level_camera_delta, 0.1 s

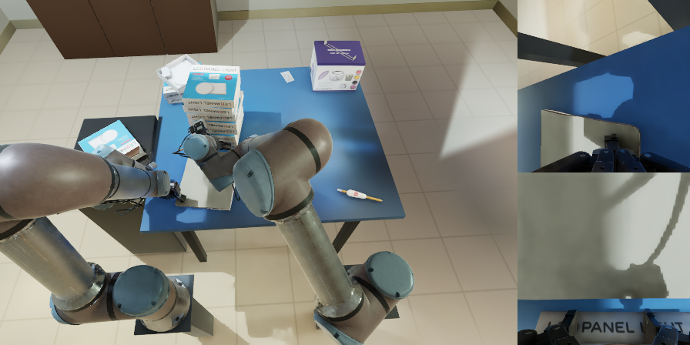R -178 955 738, 7 77 63, -99 0 11, 71. L -285 951 492, 64 76 -7, -76 64 8, 0. Camera 974, -1 85 53, 100 1 0

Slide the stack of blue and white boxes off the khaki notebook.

R501500507500500500499 L499503500500500501500
